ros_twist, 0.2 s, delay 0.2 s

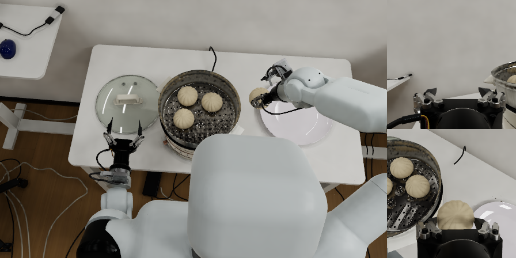R 532 -168 252, 33 24 -91, 58 -81 0, 76. L 427 294 229, 100 5 -5, 4 -98 -19, 90. Camera -49 31 1309, 39 2 -92, 7 -100 0

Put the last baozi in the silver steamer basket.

right_twist: {linear: {x: 0.003, y: -0.003, z: 0.003}, angular: {x: -0.03, y: 0.00, z: 0.01}}
right_gripper: {position: 0.074}
left_twist: {linear: {x: 0.000, y: 0.000, z: 0.000}, angular: {x: 0.00, y: 0.00, z: 0.00}}
left_gripper: {position: 0.090}
